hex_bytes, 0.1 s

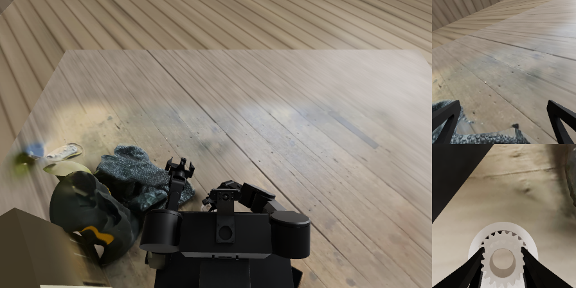R -73 1403 428, -57 76 -31, -48 0 88, 41. L -208 1127 598, 1 33 94, 94 32 -12, 99. Camera 1442, -1 85 53, 100 2 0

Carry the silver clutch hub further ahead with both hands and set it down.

81C8117C37FF7F17FEFFF81281482879689E8BB12A
